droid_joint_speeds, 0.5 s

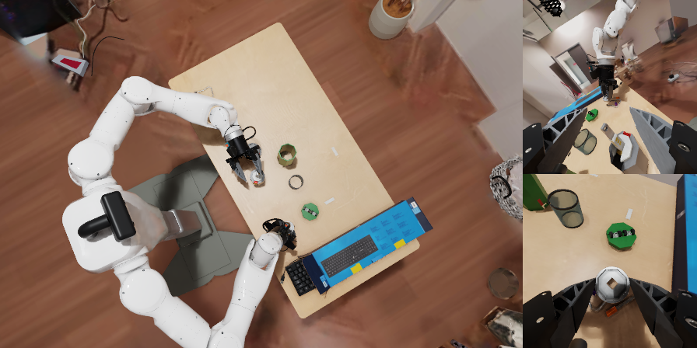R joints -27 -25 -1 -104 89 37 -27, 469 -241 53, 50 10 -86, 39 -91 13, 52. L joints 30 -44 -2 -77 -39 -39 -40, 432 5 158, 1 -98 -21, -86 10 -49, 66. Camera 388 -162 1407, 6 12 -99, 90 -43 0

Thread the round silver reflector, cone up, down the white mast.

[-0.02, 0.10, 0.11, 0.11, 0.33, -0.10, 0.55, 0.55, 0.00, 0.00, 0.00, 0.00, 0.00, 0.00, 0.00, 0.19]
